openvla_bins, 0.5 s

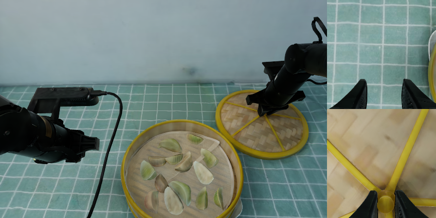R 284 5 652, 0 49 87, 100 -7 4, 15. L -177 81 449, 3 33 94, 100 -1 -3, 28. Camera 538, -3 -69 -72

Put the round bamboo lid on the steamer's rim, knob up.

126 100 98 126 128 129 0 128 128 128 128 128 128 74
